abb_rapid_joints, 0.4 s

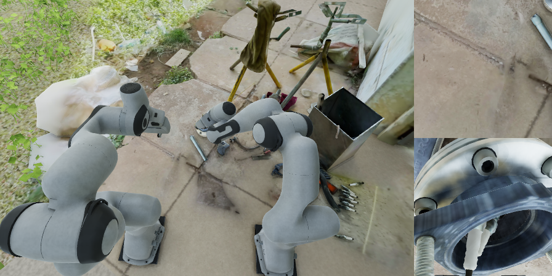R joints 11 47 18 -106 -17 183 -143, 625 60 96, 40 39 -83, -71 71 0, 24. L joints -1 -38 0 -158 -1 120 44, 333 299 324, 1 -1 -100, 2 -100 1, 78. Camera -196 8 1134, 55 3 -83, 8 -100 1
T_ROB_R: MoveAbsJ [10.6,46.6,17.9,-106.2,-17.5,182.9,-142.6], vmax, fine, tool0;
T_ROB_R: g_MoveTo 24.5;
T_ROB_L: MoveAbsJ [-0.5,-38.2,0.0,-157.7,-0.9,119.9,44.0], vmax, fine, tool0;
T_ROB_L: g_MoveTo 78.0;

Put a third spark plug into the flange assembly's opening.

T_ROB_R: MoveAbsJ [14.1,39.6,15.2,-106.9,-15.1,173.6,-136.8], vmax, fine, tool0;
T_ROB_R: g_MoveTo 24.1;
